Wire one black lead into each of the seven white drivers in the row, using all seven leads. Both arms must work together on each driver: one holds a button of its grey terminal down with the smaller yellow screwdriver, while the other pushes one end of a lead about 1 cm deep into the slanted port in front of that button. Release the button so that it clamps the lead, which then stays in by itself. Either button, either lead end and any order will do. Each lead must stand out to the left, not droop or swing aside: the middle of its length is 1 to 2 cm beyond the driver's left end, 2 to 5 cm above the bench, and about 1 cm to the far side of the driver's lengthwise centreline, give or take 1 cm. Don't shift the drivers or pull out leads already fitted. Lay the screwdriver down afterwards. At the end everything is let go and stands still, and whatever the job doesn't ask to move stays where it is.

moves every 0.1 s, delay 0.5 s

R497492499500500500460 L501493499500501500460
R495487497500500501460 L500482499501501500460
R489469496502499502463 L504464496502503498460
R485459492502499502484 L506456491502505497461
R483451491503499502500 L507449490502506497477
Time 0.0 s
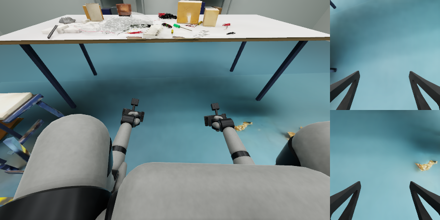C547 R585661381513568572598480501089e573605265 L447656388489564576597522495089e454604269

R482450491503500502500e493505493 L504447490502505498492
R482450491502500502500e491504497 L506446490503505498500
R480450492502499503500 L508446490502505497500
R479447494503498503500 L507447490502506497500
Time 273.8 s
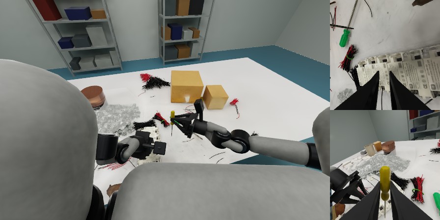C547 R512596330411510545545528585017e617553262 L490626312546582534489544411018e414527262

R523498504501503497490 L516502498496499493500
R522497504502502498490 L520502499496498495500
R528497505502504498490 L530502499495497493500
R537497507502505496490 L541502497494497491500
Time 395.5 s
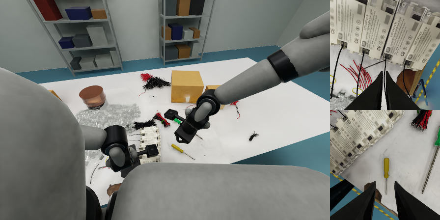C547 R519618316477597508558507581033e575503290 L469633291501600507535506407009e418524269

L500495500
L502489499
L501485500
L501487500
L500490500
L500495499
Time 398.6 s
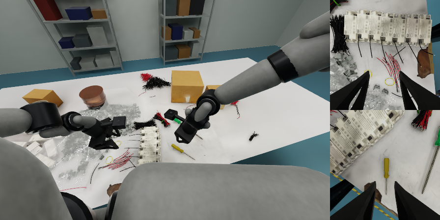C547 R519618316477597508558507581033e575503290 L453612309542591505512500401053e418507241

L493503504
L496503502
L499503501
L499503500
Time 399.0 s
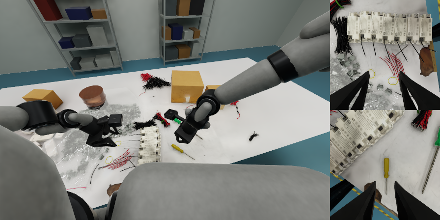C547 R519618316477597508558507581033e575503290 L451611312545589505510500400053e418508243

L499503500
L499502501
L499502501
L499502500
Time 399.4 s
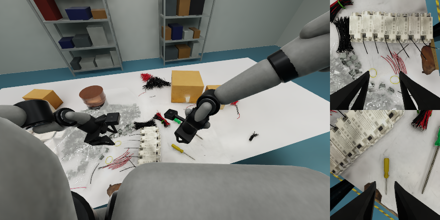C547 R519618316477597508558507581033e575503290 L449612313546589504509500400053e417508244

hold
hold
hold
hold
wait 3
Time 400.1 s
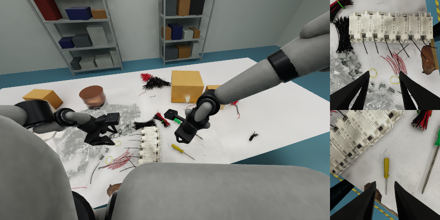C547 R519618316477597508558507581033e575503290 L449612313546589504509500400053e417508244

hold
hold
hold
hold
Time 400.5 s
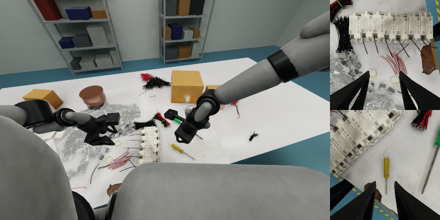C547 R519618316477597508558507581033e575503290 L449612313546589504509500400053e417508244

hold
hold
hold
hold
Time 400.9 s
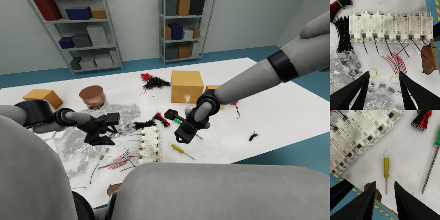C547 R519618316477597508558507581033e575503290 L449612313546589504509500400053e417508244

done
